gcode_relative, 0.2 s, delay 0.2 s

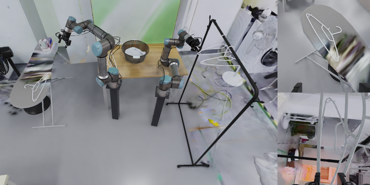R 100 -542 582, -82 -58 -2, 4 -8 100, 30. L 76 862 394, -33 41 -85, 37 88 28, 87. Camera -1387 -127 1539, 65 5 -76, 16 -98 7

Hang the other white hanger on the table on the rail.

T1 G91 G1 X1.3 Y0.1 Z-0.3 A-0.1 B-0.1 C0.8 S29.9
